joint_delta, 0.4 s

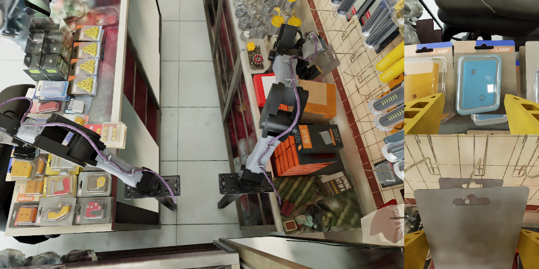R joints -16 109 84 -20 57 40, 412 -445 219, 13 -92 -38, -99 -14 0, 90. L joints 67 117 81 -24 -11 -15, 163 644 66, 2 52 -85, 100 -8 -2, 67. Camera -156 24 994, 35 -4 -94, -5 -100 3

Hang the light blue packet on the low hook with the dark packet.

R492499501508468500489 L499516483535512512499
